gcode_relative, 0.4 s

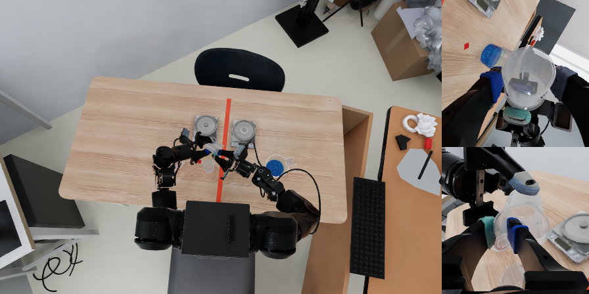R 278 16 178, 44 90 -5, 84 -42 -34, 7. L 311 35 170, 37 -84 -38, 46 -19 87, 44. Camera -7 -4 1182, 30 0 -96, 5 -100 1

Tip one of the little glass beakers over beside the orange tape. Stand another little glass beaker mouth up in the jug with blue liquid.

T1 G91 G1 X2.5 Y-0.6 Z0.9 A-0.2 B-0.1 C-0.3 S0.0
T2 G91 G1 X-0.1 Y-0.4 Z-0.1 A-0.1 B0.4 C-0.4 S31.7
